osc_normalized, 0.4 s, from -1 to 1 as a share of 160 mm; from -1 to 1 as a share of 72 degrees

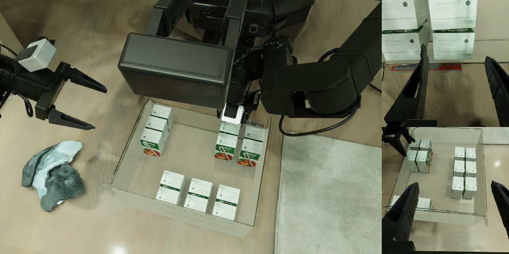R 288 -204 321, -2 91 -41, 100 3 0, 80. L 126 57 129, 17 -1 -99, -7 -100 0, 59. Camera 556 42 768, -50 -11 -86, -21 98 0

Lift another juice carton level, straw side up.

[0.000, 0.000, 0.000, 0.000, 0.000, 0.000, -0.58, 0.003, 0.000, -0.034, -0.002, 0.020, -0.002, -0.15]
